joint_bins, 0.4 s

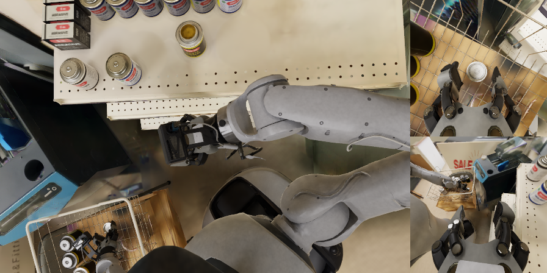R joints -57 35 91 -135 44 -25 24, 315 -113 128, 41 81 -42, 87 -48 -8, 67. L joints 98 -20 -61 -104 15 19 -7, 361 398 -374, 65 -4 -76, 1 -100 6, 68. Camera 204 -217 715, 13 5 -99, -70 -70 -13

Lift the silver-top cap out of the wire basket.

128 128 128 128 128 128 128 144 124 122 131 134 133 126 127 143
